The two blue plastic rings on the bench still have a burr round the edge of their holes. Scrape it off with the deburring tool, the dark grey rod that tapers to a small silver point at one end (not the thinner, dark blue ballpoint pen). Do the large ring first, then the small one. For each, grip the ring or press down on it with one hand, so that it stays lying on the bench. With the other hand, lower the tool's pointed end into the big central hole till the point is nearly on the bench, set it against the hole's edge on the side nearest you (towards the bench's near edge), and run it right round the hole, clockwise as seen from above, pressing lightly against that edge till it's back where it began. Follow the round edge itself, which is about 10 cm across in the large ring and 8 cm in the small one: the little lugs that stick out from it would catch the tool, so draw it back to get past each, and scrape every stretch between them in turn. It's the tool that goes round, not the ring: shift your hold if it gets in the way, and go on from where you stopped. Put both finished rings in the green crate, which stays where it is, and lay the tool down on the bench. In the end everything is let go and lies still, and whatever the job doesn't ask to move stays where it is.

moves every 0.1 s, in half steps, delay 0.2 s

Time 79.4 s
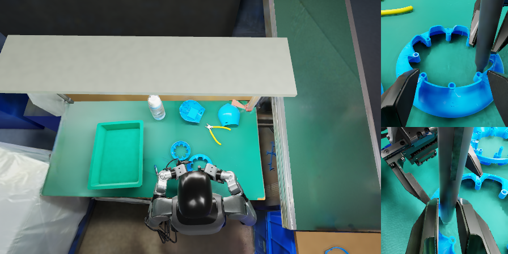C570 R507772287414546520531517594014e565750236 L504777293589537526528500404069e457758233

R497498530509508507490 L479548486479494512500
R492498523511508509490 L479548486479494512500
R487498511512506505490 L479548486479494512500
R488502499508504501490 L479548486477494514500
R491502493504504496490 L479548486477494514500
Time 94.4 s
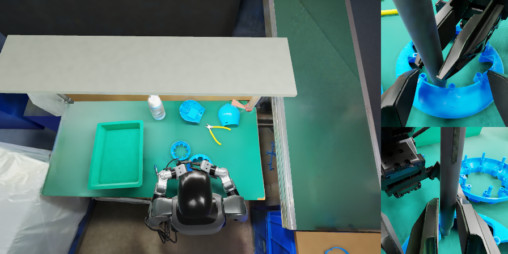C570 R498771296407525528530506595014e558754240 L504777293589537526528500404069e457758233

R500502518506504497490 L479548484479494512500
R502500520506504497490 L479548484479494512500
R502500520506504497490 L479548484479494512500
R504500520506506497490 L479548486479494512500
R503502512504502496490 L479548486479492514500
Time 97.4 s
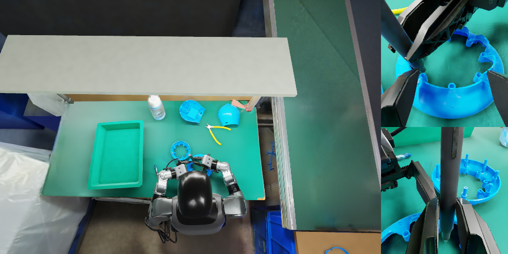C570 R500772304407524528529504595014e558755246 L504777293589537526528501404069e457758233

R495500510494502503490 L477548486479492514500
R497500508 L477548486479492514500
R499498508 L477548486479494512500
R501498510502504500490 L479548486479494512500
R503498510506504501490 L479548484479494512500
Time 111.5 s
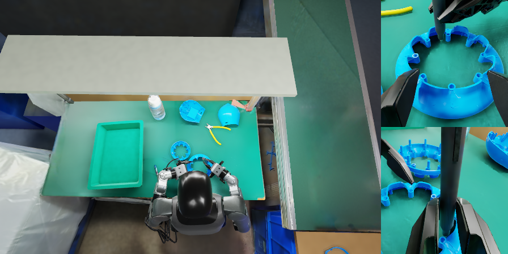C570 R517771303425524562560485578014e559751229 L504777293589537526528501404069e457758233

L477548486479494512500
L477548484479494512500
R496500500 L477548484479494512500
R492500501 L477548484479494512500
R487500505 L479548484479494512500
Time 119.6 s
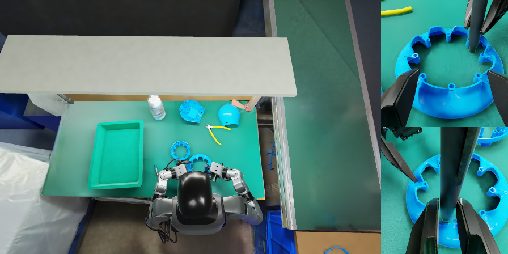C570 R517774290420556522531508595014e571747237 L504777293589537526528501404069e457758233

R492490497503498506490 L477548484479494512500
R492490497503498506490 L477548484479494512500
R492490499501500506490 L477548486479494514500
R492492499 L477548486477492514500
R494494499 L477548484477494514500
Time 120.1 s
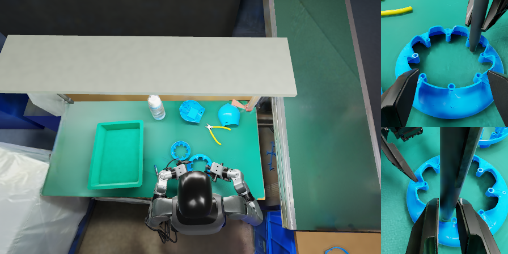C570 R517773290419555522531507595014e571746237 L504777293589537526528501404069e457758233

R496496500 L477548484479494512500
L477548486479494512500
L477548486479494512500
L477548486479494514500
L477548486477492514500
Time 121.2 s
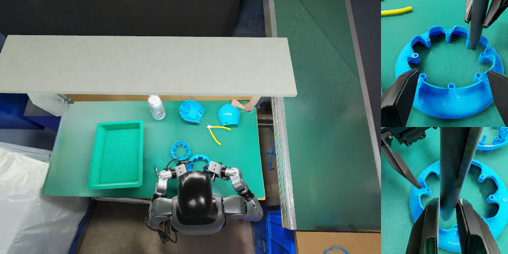C570 R516771290422559519530508595014e572747241 L504777293589537526528501404069e457758233

R502504500500500498490 L477548486477494514500
R500504496498500500490 L477548486477494514500
R496504496 L477548484477494514500
R494502495498500502490 L477548484479492512500
R494502495 L477548486479492512500
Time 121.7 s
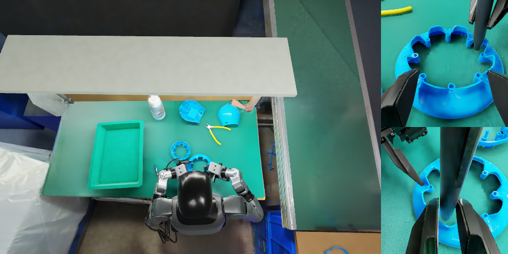C570 R516771289422560519531509595014e572746240 L504777293589537526528500404069e457758233

R494502495498500502490 L477548486479494512500
R496502498 L477548484479494512500
R498504500 L477548484479494512500
R493504509 L477548486477494514500
R486504519 L477548486477494514500
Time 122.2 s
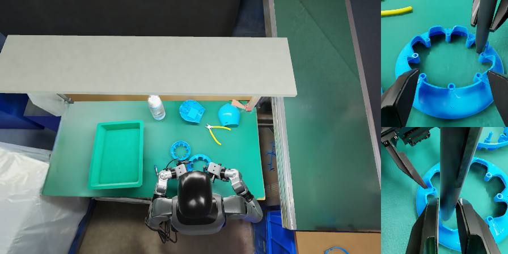C570 R515771288421559519530511595014e571747240 L504777293589537526528501404069e457758233

R484504521498500502490 L477548486477494514500
R485506515496502504490 L477548486479492514500
R486506501495502508490 L477548486479492512500
R485502492495502510490 L477548486479494512500
R490500483497500508490 L477548484479494512500
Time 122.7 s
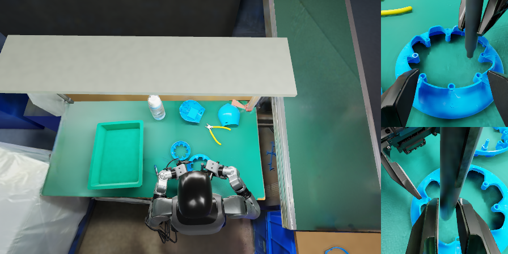C570 R512771291420557518531513594014e570749243 L504777293589537526528500404069e457758233

R494500479 L477548484479492512500
R496498478 L477548486477492512500
R496498480 L477548486477492514500
R499500488 L477548484477494514500
R501500494 L477548484477494514500
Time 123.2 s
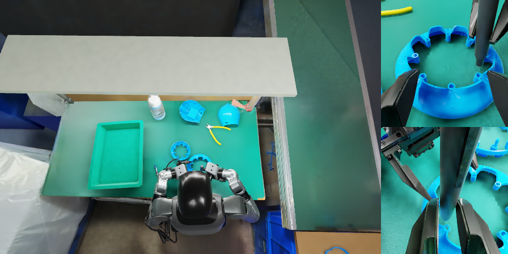C570 R510771287418554518531516594014e569749239 L504777293589537526528501404069e457758233

R500502496 L477548486479494512500
R500502496 L477548486479494512500
R500502496 L477548486479494512500
R500502496 L477548486479494512500
R500502496 L477548486477494514500
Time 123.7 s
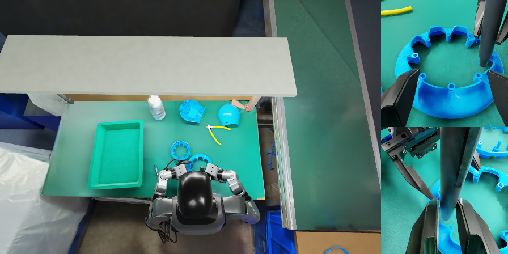C570 R510771287417553519531515594014e569748238 L504777293589537526528500404069e457758233

R500502496 L477548486477494514500
L477548486477494514500
L477548486479492514500
L477548484479492512500
L477548486479494512500
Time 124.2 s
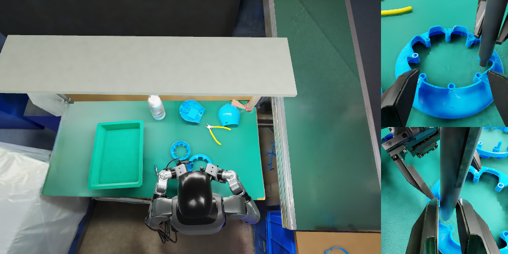C570 R510771286418553519531515594014e569748238 L504777293589537526528500404069e457758233

L477548486479494512500
R498502498498500502490 L477548486479494512500
R496502498 L477548486477494514500
R494502499500500504490 L477548486477492514500
R492502501 L477548484477492514500
R488500503499502506490 L477548486479494512500
R486498503499502508490 L477548486479494512500
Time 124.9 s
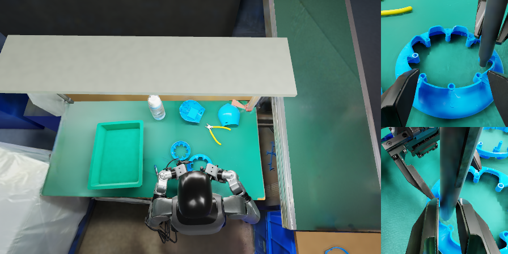C570 R510771286417553519530514594014e569748238 L504777293589537526528500404069e457758233

R486498503499502508490 L477548484479494512500
R486496503501500508490 L477548486479492512500
R488496503501500506490 L479548486479494512500
R490494503 L477548486477494512500
R495494514 L477548484477494512500
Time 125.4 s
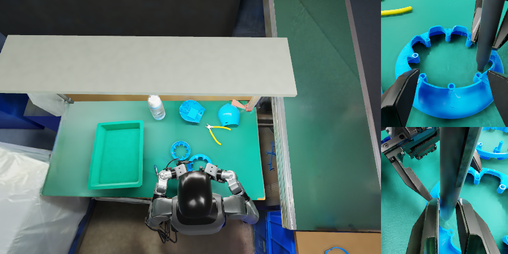C570 R509772287417552519531516594014e568749238 L504777293589537526528501404069e457758233

R500494524 L477548486477492514500
R500488524508500503490 L481538488481492512500
R502482524514504499490 L483530492483492512500
R503462528522504498490 L488508497489494511500
R508446537528504497490 L492486503497494508500
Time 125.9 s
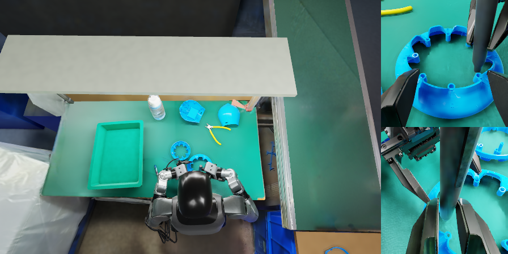C570 R508772288416551517529517594014e568750240 L504777293589537526528500404069e457758233

R527438553524508496490 L490470503503500510500
R542436564520512498490 L491456505509508513500
R563448576512516499490 L494462503518524526500
R578460584508520501490 L492478499520536538500
R584474587506520503490 L493494493525548549493
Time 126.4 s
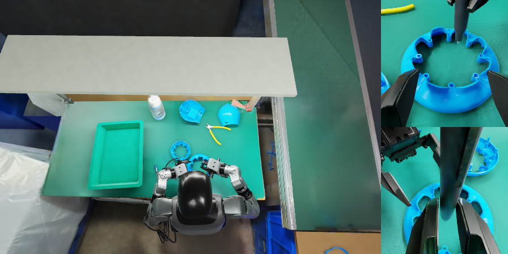C570 R513762296418551526531503595014e570749245 L503773293586545525527503404069e455757235

R580476582506520503490 L495500493527552553493
R562480566508516503490 L494504495529556557494
R545482551508512503490 L492506495528556559500
R525484533508508503490 L490506495530558561500
R514484523508506503490 L488508495530558563500e481444597
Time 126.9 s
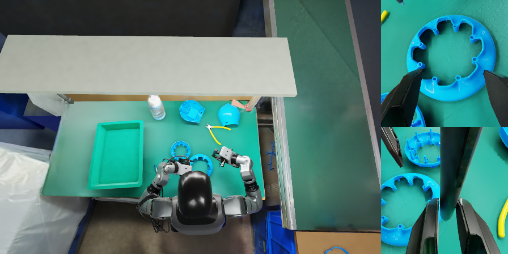C570 R528759309421551534541503591014e573746251 L502771292570571507483526405062e446753251

R506484517508504503490 L486508497530558563500e491438598
R504484517508504501490 L484510494528556563500
R503484514508504501490 L488508497528554559494
R505486515508504501490 L486506503530554559494
R503490512506504501490 L485504505531550555494
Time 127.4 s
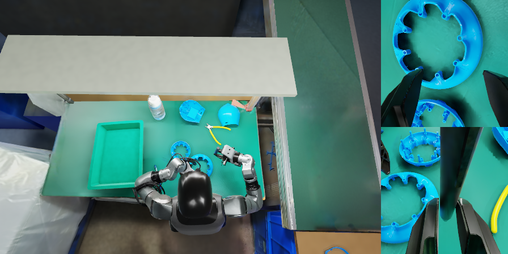C570 R530759311421550535542503591014e573746251 L501771290533594503431526432060e445741271

R501492508 L486508503527544551500
R502496504 L488512501517530536500
L490512503512518525500
L493506509509506511500e513476515
L498498516508500505500
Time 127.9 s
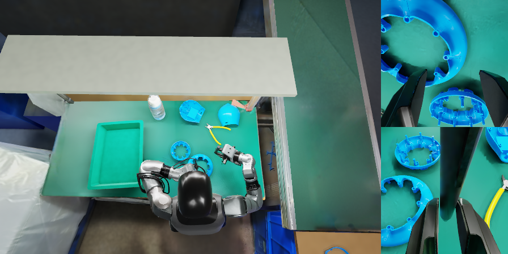C570 R530757312421549538544501590014e573746252 L499773289501599514406506466053e452730285

L500494516506496501500
L503492514
L502490518506496499500
L502490518506496499500
L503492512504496498500
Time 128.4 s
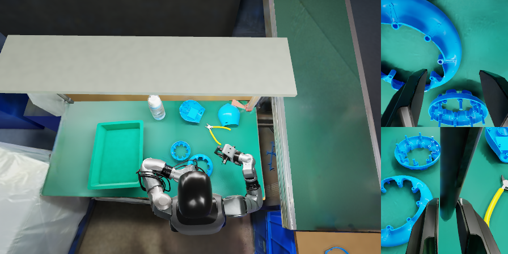C570 R530757312421549538544501590014e573746252 L499774289497599516405502469053e454727287

L503494508
L502498504
L502498504
hold
hold
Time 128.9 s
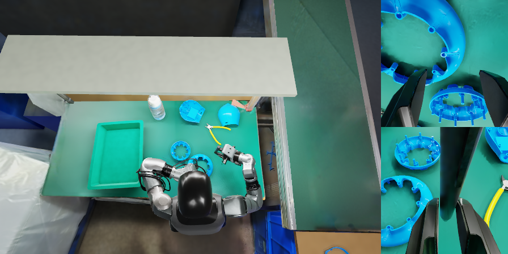C570 R530757312421549538544501590014e573746252 L499773291497598518406503467053e454727287

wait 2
L500508498
L500516498
L498532498
L498544500e506502503
L500544500502500500494e508498505
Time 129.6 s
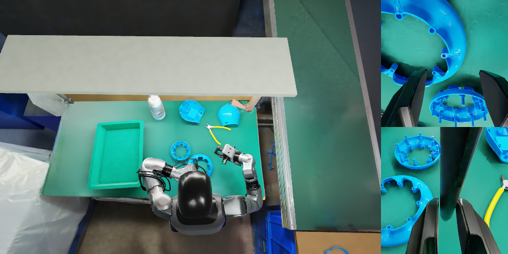C570 R530757312422549538544501590014e573746252 L499775291497598518406503467053e454727287

L496540498500498500494
L494530495
L496520498
L498510498500500502460e506492505
L498506496500500502460e505490507
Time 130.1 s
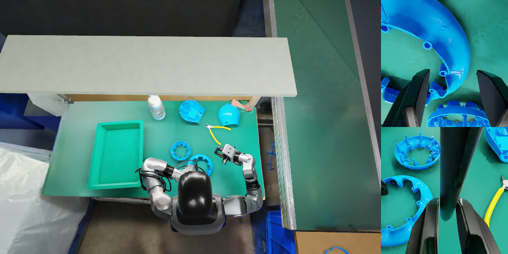C570 R530757312422549538544501590014e573746252 L499782291498598518406504467048e455728287

L496504496498500502466
L496504496498500500474
L496504496498500500474
L496504496498500502474
L496504496
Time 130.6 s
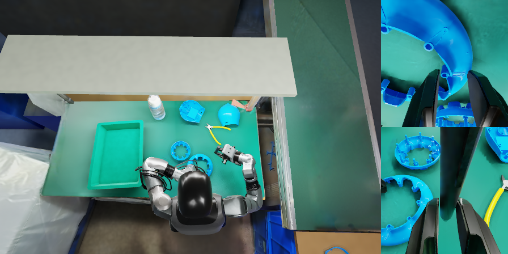C570 R530757312422549538544501590014e573746252 L500782291498598519406505467027e456727288

L496504496
L498502496
L498502496
L501494494
L503484492
L505468492e509470513
L510454499e511458515
L508458501
L504470496
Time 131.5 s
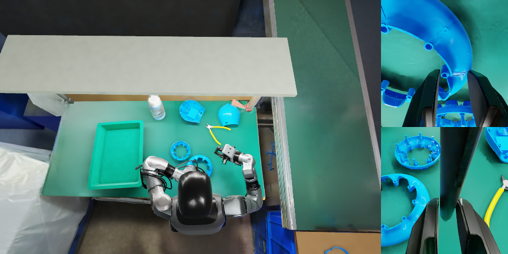C570 R530757312421549538544501590014e573746252 L499779290496598518406502467027e457725289

L506480503
L505486507
L505492507
L505492509
L505492509
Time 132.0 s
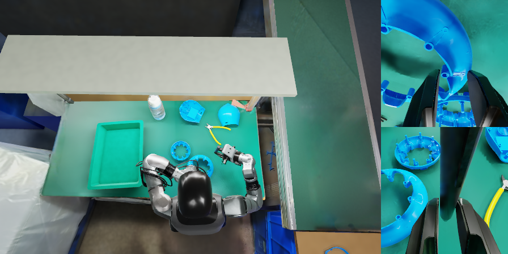C570 R530757312422549538544501590014e573746252 L500775289497599516406502467027e458721290

L505492507
L503494506
L502496504
hold
hold
hold
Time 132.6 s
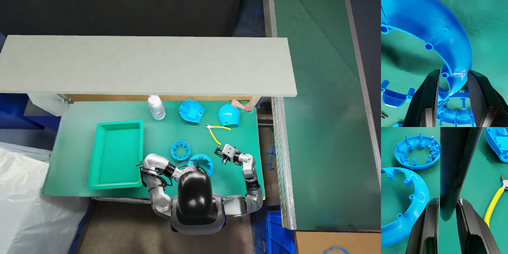C570 R530757312421549538544501590014e573746252 L500775289497598518406503467027e458721290

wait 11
L502492500
L502486500
L488472501500496500490
L472462501498490500490
L441450508498482500490e442442478
L423444511498478500490e420432458
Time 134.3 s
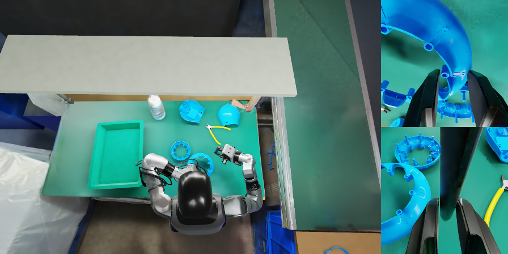C570 R530757312421549538544501590014e573746252 L499771291497598519406504466027e455718289

L392448512496468500490
L379456508492462497490
L364464517494454497490
L365472521496452498490
L361486525496446498490
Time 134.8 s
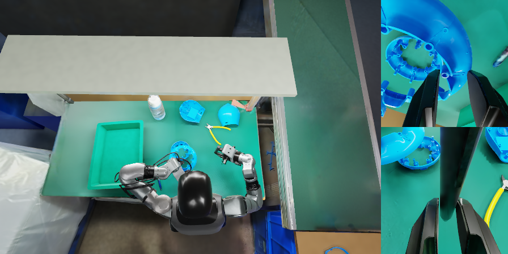C570 R530757312421549538544501590014e573746252 L478760295492598519417504444027e437706277

L357496526494438497490
L351504528494432495490
L347508527494428495490
L343508527496426498490
L343508527496426498490
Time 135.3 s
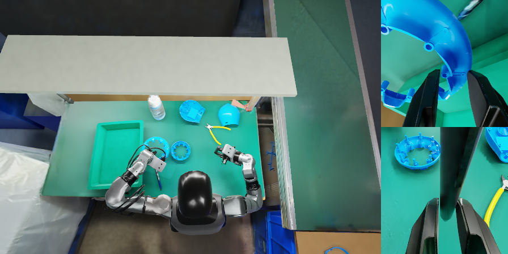C570 R530757312421549538544501590014e573746252 L443755302485598512453504412027e428703255

L357520522498434498490
L372530518498444498490
L396548512500462498490
L415558510500472498490
L437560504500484498490
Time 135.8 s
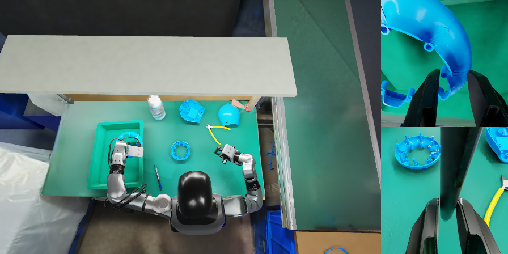C570 R530757312421549538544501590014e573746252 L414759309482598503497502400027e429705260

L453556504502490500490e511548533
L464540499502494500490e508540519
L474522501504496502490
L478502502506494503490
L484502494
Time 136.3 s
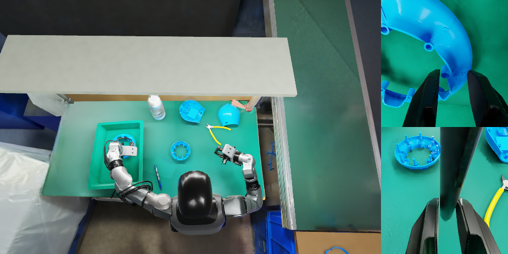C570 R530757312421549538544501590014e573746252 L405772310484599500504501400027e431714269

L489502493
L491504493
L491504491
L491502491
L493500493
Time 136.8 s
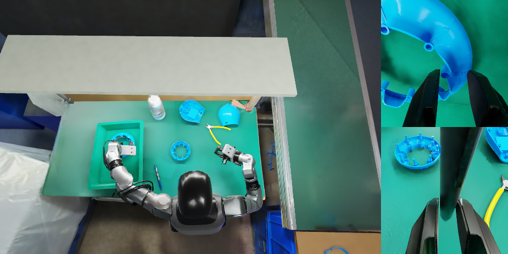C570 R530757312421549538544501590014e573746252 L403772311483599502505503400027e432715269

L494500495
L498502498
hold
hold
hold
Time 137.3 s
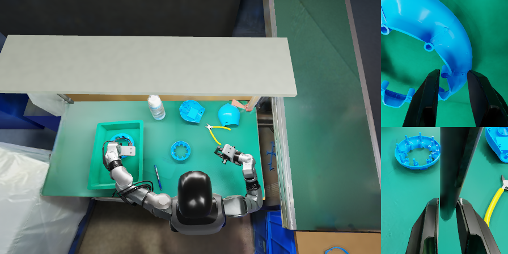C570 R530757312421549538544501590014e573746252 L402772310483598502506503400027e432715269

hold
L500504500
L500508500
L500516500
L500522500
L500522500
L500518502
L498510502
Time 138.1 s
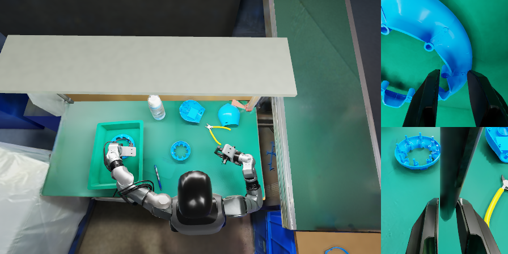C570 R530757312421549538544501590014e573746252 L402776310483598501506502400027e432717270

L500504502
L500502500500502500518
L500502500500500500518
L500502500500500500515
hold
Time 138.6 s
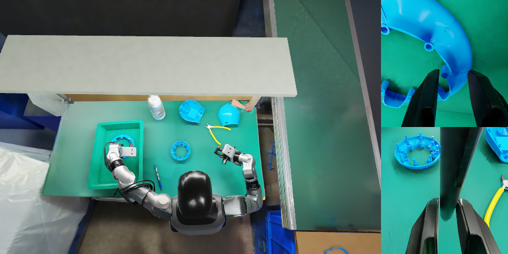C570 R530757312421549538544501590014e573746252 L402777310483598502506503400035e433718271

hold
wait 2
L500494498
L500488500
L504468500502504498500
L508450503506508499500
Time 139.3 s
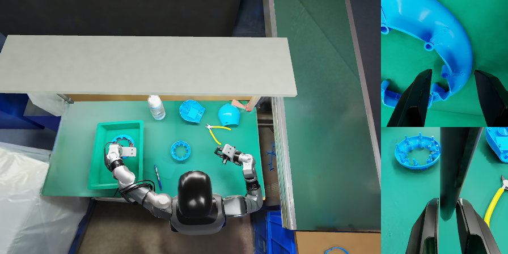C570 R530757312421549538544501590014e573746252 L402777310483598502506503400043e432717270

L518432502515518495500
L528424501521526492500
L538424500533540487500
L554434505540552484500
L552452505542552484500
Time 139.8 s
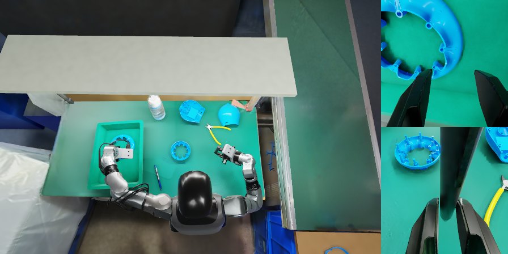C570 R530757312421549538544501590014e573746252 L403764307485598511498511401043e428710262

L550470507540552484500
L539484508531540487500
L522490500521528492500
L510494499510514497500
L504496498504506498500
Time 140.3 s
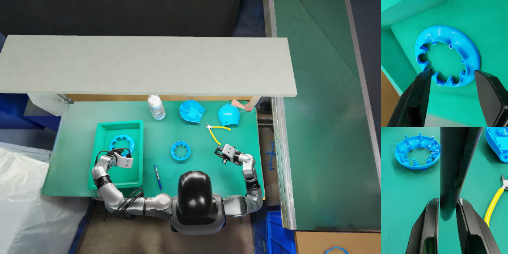C570 R530757312421549538544501590014e573746252 L411756307504592539469538413043e427704251

hold
hold
hold
hold
hold
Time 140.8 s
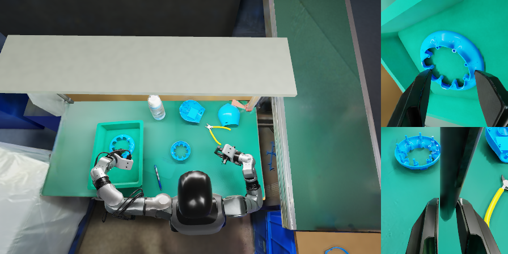C570 R530757312421549538544501590014e573746252 L412756307507591541466541415043e427704251

hold
hold
hold
hold
hold
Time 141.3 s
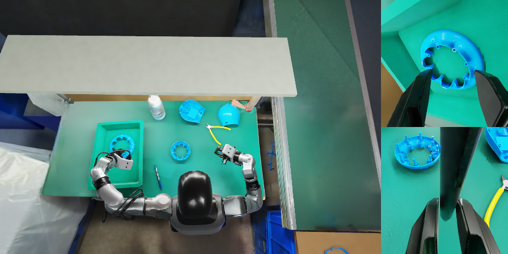C570 R530757312421549538544501590014e573746252 L412756307507591542466541415043e427704251

Le500502498
Le498506498
Le497512494
L502498504e491538485
L501494506e488566481
L506480523510502499500e488592483
L504454541522504502500e493610487
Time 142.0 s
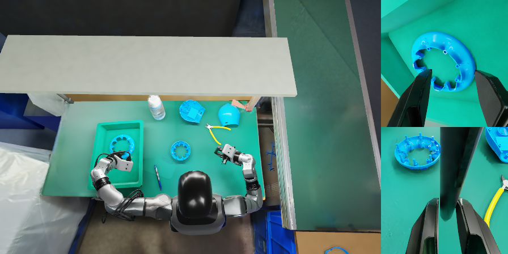C570 R530757312421549538544501590014e573746252 L411760303507593536467536413043e427706251

L487452527520498506500e500616496
L468458503513490509500e506574499
L467470493505492513500
L477490486499496508500
L489500489
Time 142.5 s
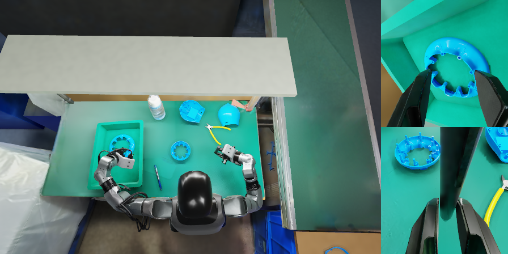C570 R530757312421549538544501590014e573746252 L414757309511590542467543416043e426724251

L491502489
L493502489
L497502492
L498502496
hold
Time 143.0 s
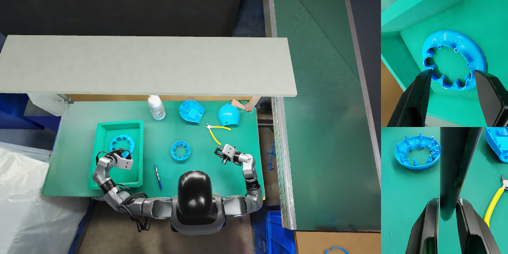C570 R530757312421549538544501590014e573746252 L412756307507590543467542416043e426724250

hold
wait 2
R490500501 L512502497502502500500
R482500500 L526502497504504498500
R462500502500502500490 L559500498512512497496
R447500503500504500490 L584492500521518494500e503520448
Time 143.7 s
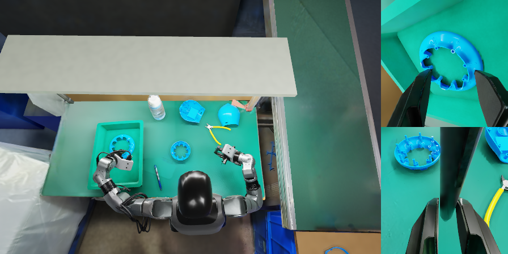C570 R530757312422549538544501590014e573746252 L413757306507591541466541416043e427725248

R425502503500506500490 L621492496527528491492e510532439
R411504501498506500490 L645486498533534489494
R400504500498506500490 L663488498537536488492
R397506502498506498490 L660492491537536494494
R398508500498506496490 L652502491533534495492
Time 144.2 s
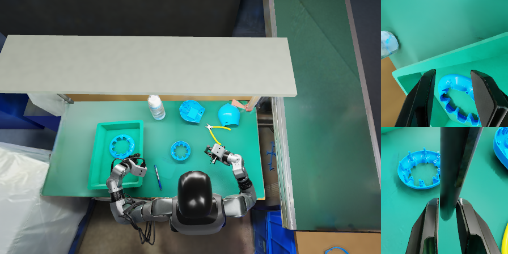C570 R515757313422548541547501588014e566749257 L435759304521583552456555429034e429733237

R401508500498506496490 L644514490527532495494
R414508498498506496490 L619532496520526496500
R430510499498506496490 L600542504517522496500
R450508499499504494490 L567548511508514499500
R464506499 L549550513504510500500
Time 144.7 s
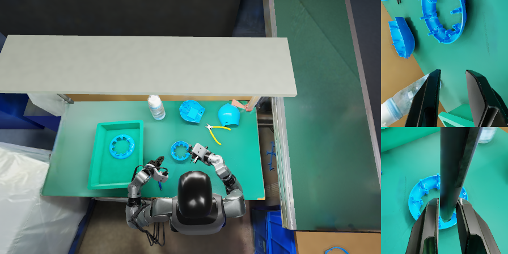C570 R494757314424548544551502586014e552753265 L464761303538568563447571454025e438745232

R480502498 L527542511
R488502499 L520534506
R490498499 L512518501
R490496499 L512508499
R490494497 L510502497
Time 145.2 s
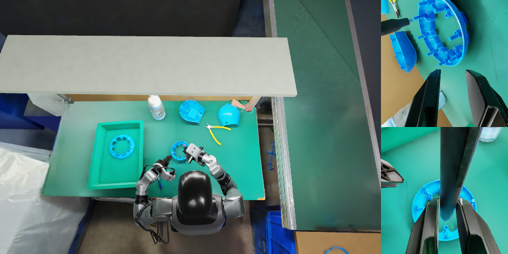C570 R490758314427551545553501585014e547753267 L471769305540566563445573458025e443750234

R492496497 L510502497
R494496497 L510502497
R496496500 L510502497
L508500499
L506500499
